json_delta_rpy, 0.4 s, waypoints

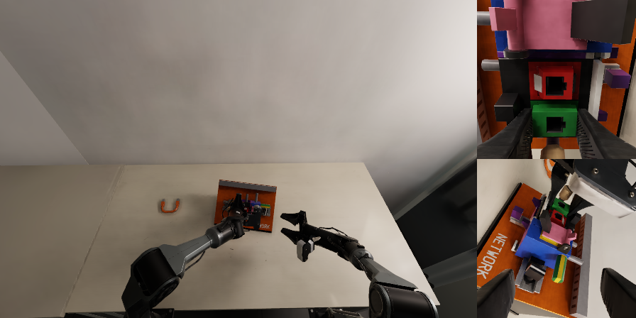R 294 -159 179, 52 79 -34, 38 14 91, 70. L 371 15 133, 65 -7 -76, -75 11 -65, 36. Camera -52 34 926, 67 -2 -74, -1 -100 2

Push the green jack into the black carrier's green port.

{"right": {"position": {"x": 0.7, "y": 0.1, "z": -0.4}, "rotation": {"roll": -0.1, "pitch": -0.2, "yaw": 0.0}}, "left": {"position": {"x": -8.3, "y": 0.1, "z": 12.0}, "rotation": {"roll": -0.5, "pitch": 0.4, "yaw": -0.6}}}
